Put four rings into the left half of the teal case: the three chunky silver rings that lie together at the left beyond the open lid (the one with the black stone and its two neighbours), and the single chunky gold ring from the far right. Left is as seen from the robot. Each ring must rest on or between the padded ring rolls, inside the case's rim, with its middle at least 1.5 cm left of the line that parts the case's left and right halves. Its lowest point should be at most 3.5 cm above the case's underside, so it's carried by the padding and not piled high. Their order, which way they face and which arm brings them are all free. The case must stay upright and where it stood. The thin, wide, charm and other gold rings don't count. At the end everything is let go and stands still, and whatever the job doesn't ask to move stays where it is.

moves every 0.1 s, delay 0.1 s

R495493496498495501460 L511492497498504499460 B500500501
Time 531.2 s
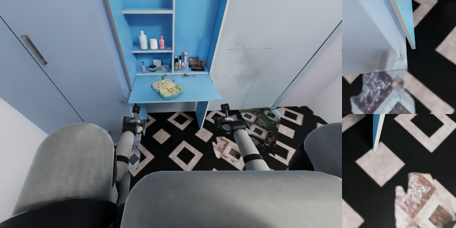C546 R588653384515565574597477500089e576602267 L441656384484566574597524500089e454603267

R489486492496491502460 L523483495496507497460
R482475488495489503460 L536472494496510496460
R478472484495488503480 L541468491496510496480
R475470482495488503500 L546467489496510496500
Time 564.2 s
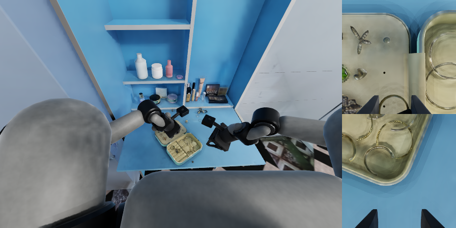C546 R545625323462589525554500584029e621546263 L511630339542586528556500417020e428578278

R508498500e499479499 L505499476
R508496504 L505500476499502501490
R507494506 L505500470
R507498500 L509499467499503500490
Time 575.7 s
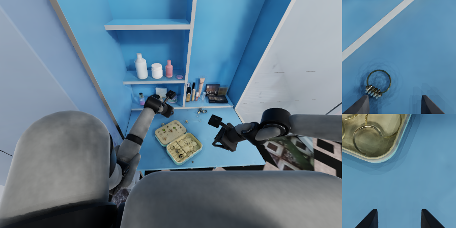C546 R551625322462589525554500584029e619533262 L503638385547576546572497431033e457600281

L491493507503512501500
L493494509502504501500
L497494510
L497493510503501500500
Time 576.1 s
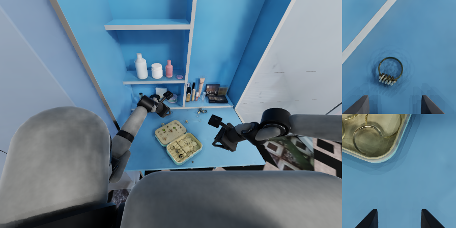C546 R551625322462589525554500584029e619533262 L499639385551577539563498422033e451596283

L498491509504501500500
L501492509503501500500
L503495510
L504493509503501499500
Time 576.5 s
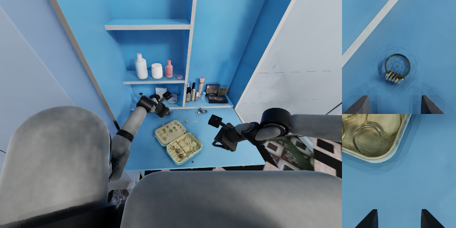C546 R551625322462589525554500584029e619533262 L498641386551577539562498422033e451595283

L505489508504501499500
L503489507503501500500
L502489507503500500500
L502489507503500500500
L503489507503501500500
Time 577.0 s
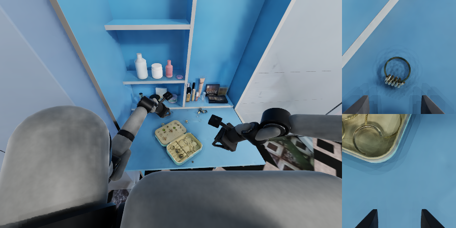C546 R551625322462589525554500584029e619533262 L499641386552576539562497422033e451595284

L502491505
L501494504
L500498501
hold
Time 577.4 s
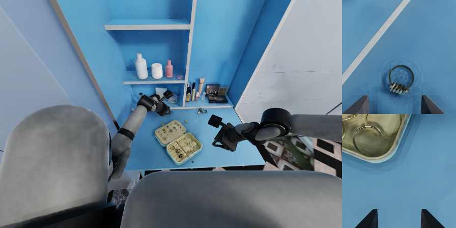C546 R551625322462589525554500584029e619533262 L499640388552576540562499421033e452595284

hold
L504503503
L508506504
L507506504
L506507502
L506506503501500500500
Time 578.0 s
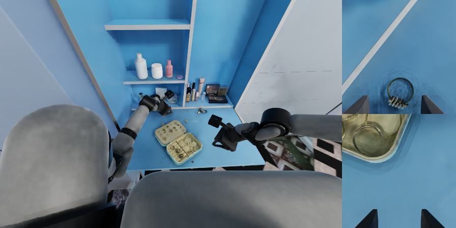C546 R551625322462589525554500584029e619533262 L501640389553575540562499421033e454595285

L506506503
L505506501
L503506500
L502505501
